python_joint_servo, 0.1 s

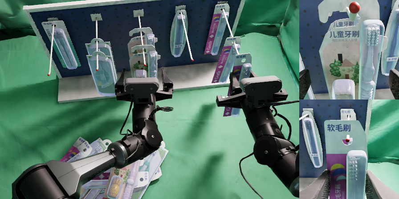R joints 18 77 -45 36 -18 -35, 409 -212 274, 97 11 -22, 11 -99 0, 40. L joints -50 115 -74 -70 -57 55, 460 35 222, 100 4 -8, 3 -100 -3, 98. Camera -8 4 908, 49 2 -87, 0 -100 -2
right.servo_j([0.306, 1.347, -0.789, 0.629, -0.322, -0.609])
right.gripper.move(0.040)
left.servo_j([-0.881, 1.999, -1.296, -1.213, -0.999, 0.966])
left.gripper.move(0.098)

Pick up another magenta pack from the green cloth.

right.servo_j([0.306, 1.369, -0.792, 0.606, -0.344, -0.584])
right.gripper.move(0.029)
left.servo_j([-0.945, 1.898, -1.153, -1.229, -1.013, 0.948])
left.gripper.move(0.099)
